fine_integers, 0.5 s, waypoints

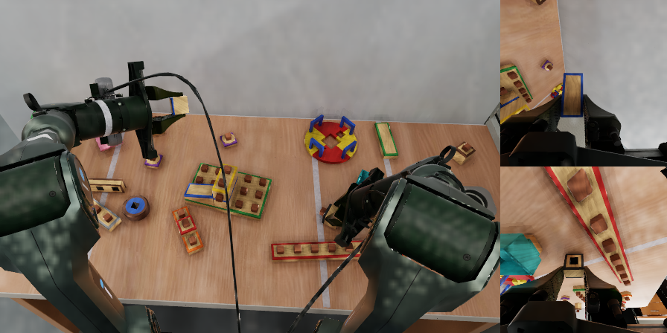R 270 -177 36, 24 42 -87, -88 47 -2, 31. L 402 138 177, 65 -64 -41, 61 12 78, 31. Camera -112 -31 712, 58 3 -81, 6 -100 0
26996,-17653,3633,-13885,22890,3309,3065,40223,13848,17694,15721,12311,1642,3101

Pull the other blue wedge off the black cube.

26539,-17078,2684,-13786,22861,3711,0,40279,13801,17735,15734,12270,1630,0
